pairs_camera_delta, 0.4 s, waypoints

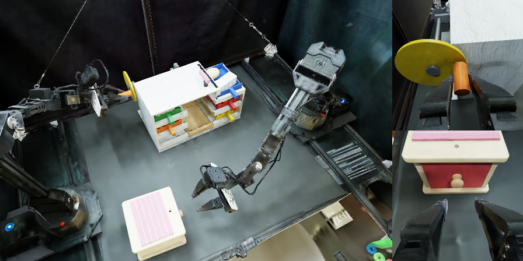R 1 220 836, -80 54 24, -35 -76 55, 36. L -252 -123 963, 83 -16 54, 47 72 -51, 20. Camera 889, 0 -59 -80

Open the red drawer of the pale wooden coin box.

R: position x=-4 y=-5 z=-7 rotation rx=-0.9 ry=-0.3 rz=+0.4 grip=-1 | L: position x=+0 y=+6 z=+11 rotation rx=-0.9 ry=-0.4 rz=-0.8 grip=+26
